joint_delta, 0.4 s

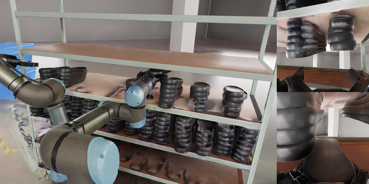R joints -32 -99 -87 13 88 1, 502 295 1064, 56 82 13, -83 56 0, 82. L joints 70 -103 -39 -193 33 160, -171 668 1048, 75 61 -24, -63 78 0, 87. Camera 162 -731 1319, 22 92 -32, 97 -22 3

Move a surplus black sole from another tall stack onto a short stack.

R647479523501322475460 L500500500500500500501
